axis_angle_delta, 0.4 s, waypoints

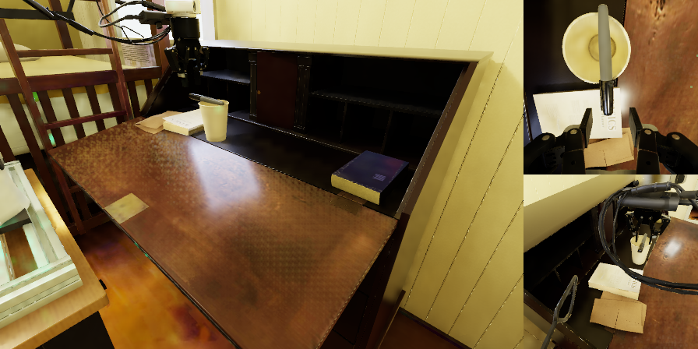R 512 29 165, 0 0 -100, -99 -11 0, 45. Camera 60 -676 292, 65 60 -47, 69 -73 1

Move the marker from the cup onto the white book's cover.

position: 0.6 -0.4 -4.0; rotation: 0.21 0.11 0.97 2.3; gripper: 4.4
